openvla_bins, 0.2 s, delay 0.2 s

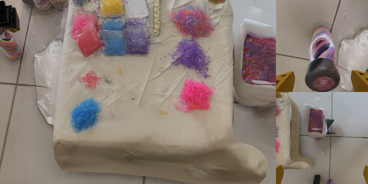R 379 -68 609, 3 -13 99, 100 5 -2, 93. L -366 -161 1036, 2 34 94, 99 -16 3, 68. Camera 1080, -1 -31 -95

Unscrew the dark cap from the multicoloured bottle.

128 128 128 128 128 128 255 128 128 128 128 128 128 183
